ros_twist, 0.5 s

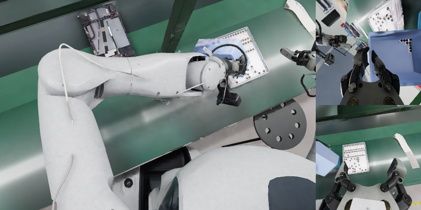R 457 -349 215, 80 20 -57, 25 -97 0, 121. L 398 -158 186, 33 -78 -53, 31 62 -72, 5. Camera 149 200 854, 16 -11 -98, -2 -99 11

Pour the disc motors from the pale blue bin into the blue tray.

right_twist: {linear: {x: 0.000, y: 0.000, z: 0.000}, angular: {x: 0.00, y: 0.00, z: 0.00}}
right_gripper: {position: 0.121}
left_twist: {linear: {x: 0.001, y: 0.000, z: 0.000}, angular: {x: 0.00, y: 0.00, z: 0.00}}
left_gripper: {position: 0.000}
